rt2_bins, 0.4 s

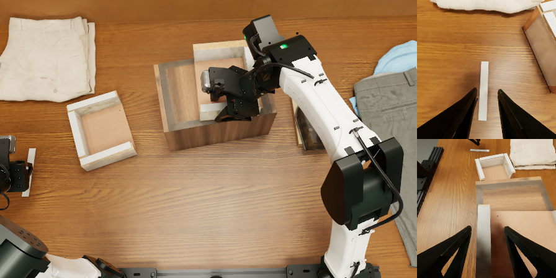R 372 -1 187, -5 63 -78, 100 7 -1, 58. L 277 494 54, 55 -1 -84, 1 -100 2, 36. Camera 27 23 907, 35 0 -94, -2 -100 -1

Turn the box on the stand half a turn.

0 127 130 127 128 128 128 94 128 128 128 128 128 128 158
